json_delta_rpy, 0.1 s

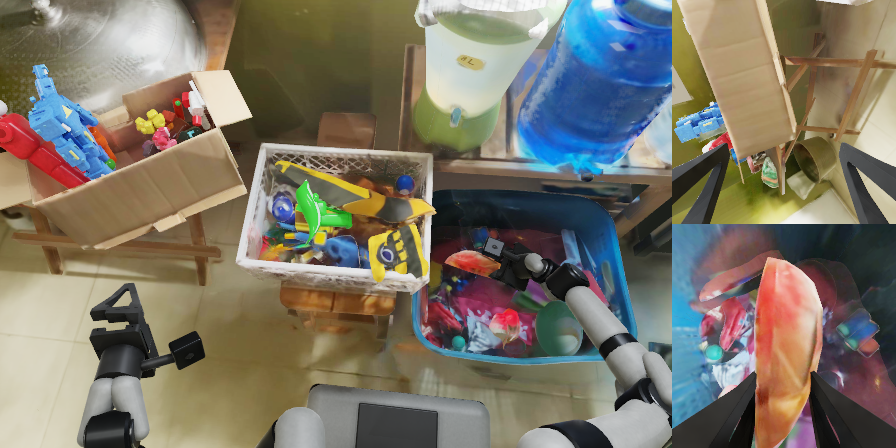R 493 -228 226, 19 43 -88, 94 -35 3, 38. L 226 439 685, 85 25 -47, -49 2 -87, 89. Camera 79 67 1388, 40 9 -91, 9 -99 -6

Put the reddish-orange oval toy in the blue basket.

{"right": {"position": {"x": -3.3, "y": 0.2, "z": -10.6}, "rotation": {"roll": 0.1, "pitch": 0.4, "yaw": 0.4}, "grip": 0.36}}
